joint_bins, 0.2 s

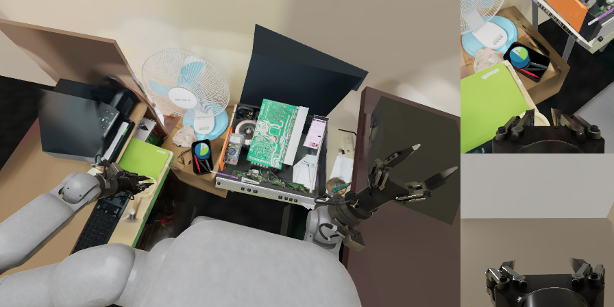R joints -76 81 37 139 8 27 23, 333 -345 620, 43 -33 84, -18 -94 -28, 88. L joints -24 26 89 -124 -49 27 25, 265 372 91, 38 -30 -87, -58 -81 2, 27. Camera 100 -7 1028, 36 8 -93, 23 -97 0

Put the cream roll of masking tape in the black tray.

128 128 128 128 128 128 128 255 142 128 119 125 130 129 127 76
